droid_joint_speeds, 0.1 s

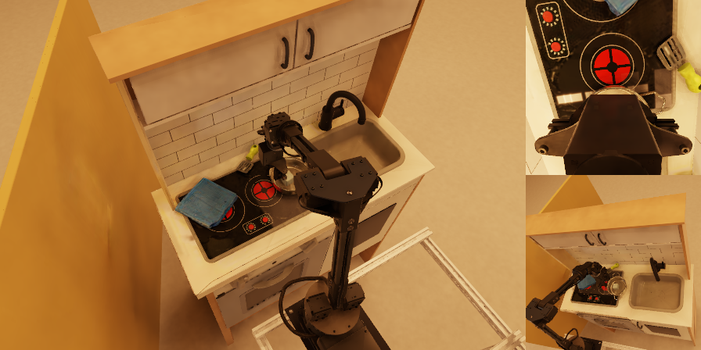R joints -11 13 16 0 59 -95, 316 -61 140, 0 0 -100, 99 -11 0, 30. Camera -103 195 844, 49 -26 -83, -47 -88 0

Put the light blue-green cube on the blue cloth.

[-0.09, -0.01, -0.05, -0.05, 0.06, -0.34, 0.39]
